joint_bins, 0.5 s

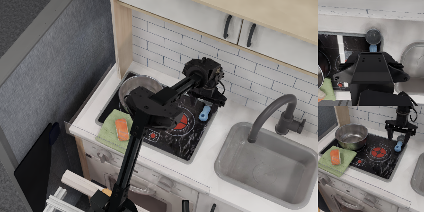R joints -7 28 1 2 59 -13, 385 -36 116, 1 0 -100, 9 -100 0, 47. Camera -312 -254 1190, 49 25 -83, 47 -88 2

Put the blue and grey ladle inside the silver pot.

127 134 129 127 123 130 181
